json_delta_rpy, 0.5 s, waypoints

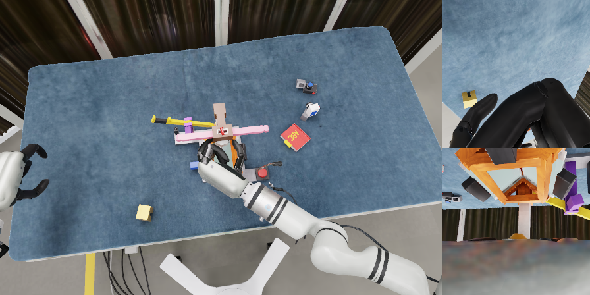R 388 -28 158, 85 -22 -48, 23 97 -3, 45, tips -20 92 116, -35 129 136, -30 86 77, -42 86 60, -61 81 54. L 370 359 180, 31 -47 -83, 91 -9 40, 45, tips 12 90 118, 34 127 143, 31 83 84, 45 84 67, 61 81 58. Camera 147 10 760, 35 -5 -93, -14 -99 0

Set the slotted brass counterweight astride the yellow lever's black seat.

{"right": {"position": {"x": -20.4, "y": 5.1, "z": 1.3}, "rotation": {"roll": 0.3, "pitch": 0.1, "yaw": 0.0}, "grip": 0.51, "thumb": {"thumb_x": 0.2, "thumb_y": 0.5, "thumb_z": -0.6}, "index": {"index_x": 0.0, "index_y": -0.8, "index_z": -0.1}, "ring": {"ring_x": 0.1, "ring_y": 0.0, "ring_z": -0.1}}, "left": {"position": {"x": -0.2, "y": 0.2, "z": -0.1}, "grip": 0.51, "thumb": {"thumb_x": -0.2, "thumb_y": 0.5, "thumb_z": -0.8}, "index": {"index_x": 0.0, "index_y": -0.3, "index_z": 0.0}}}
